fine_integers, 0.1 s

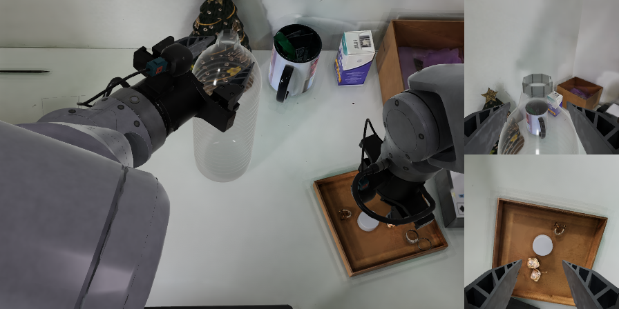R 324 -252 76, 1 0 -100, 91 42 0, 44. L 437 -23 281, 75 -62 -24, -64 -77 -1, 62. Camera 0 3 847, 47 -4 -88, -2 -100 4
32417,-25243,7647,16813,26463,22,4410,43734,-2313,28065,20563,-7513,16160,6225

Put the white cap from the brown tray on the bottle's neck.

32391,-25312,6596,16834,26438,-33,4483,43729,-2321,28074,20572,-7518,16150,5872
